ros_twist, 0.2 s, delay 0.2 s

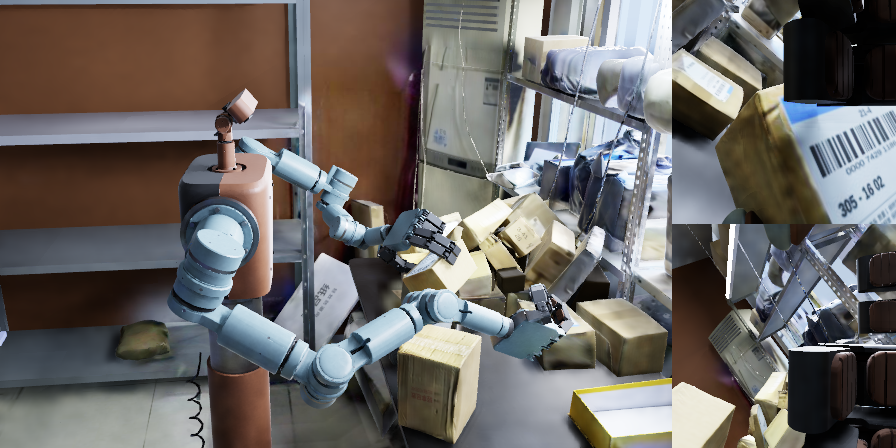R 678 -250 330, 9 87 48, -56 -35 75, 42, tips -73 -72 109, -80 -123 116, -58 -137 114, -14 -82 62, 5 -91 50. L 494 -30 309, 71 -8 -70, 56 -54 63, 99, tips -70 59 115, -101 178 110, -71 179 110, -12 82 61, 8 91 51. Base. Head 0 50. Camera 200 -1536 966, 3 94 -34, 100 -3 0

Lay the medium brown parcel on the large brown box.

right_twist: {linear: {x: 0.000, y: 0.002, z: 0.000}, angular: {x: 0.00, y: 0.00, z: 0.00}}
right_gripper: {position: 0.045}
right_thumb: {thumb_x: 0.000, thumb_y: 0.000, thumb_z: 0.000}
right_index: {index_x: 0.000, index_y: 0.000, index_z: 0.000}
right_middle: {middle_x: 0.000, middle_y: 0.000, middle_z: 0.000}
right_ring: {ring_x: 0.000, ring_y: 0.000, ring_z: 0.000}
right_little: {little_x: 0.000, little_y: 0.000, little_z: 0.000}
left_twist: {linear: {x: -0.019, y: -0.193, z: 0.000}, angular: {x: 0.29, y: 0.22, z: -0.17}}
left_gripper: {position: 0.050}
left_thumb: {thumb_x: 0.000, thumb_y: 0.000, thumb_z: 0.000}
left_index: {index_x: 0.000, index_y: 0.000, index_z: 0.000}
left_middle: {middle_x: 0.000, middle_y: 0.000, middle_z: 0.000}
left_ring: {ring_x: 0.000, ring_y: 0.000, ring_z: 0.000}
left_little: {little_x: 0.000, little_y: 0.000, little_z: 0.000}
cmd_vel: {linear: {x: 0.000, y: 0.000}, angular: {z: 0.00}}
head: {pan: 0.00, tilt: 0.00}
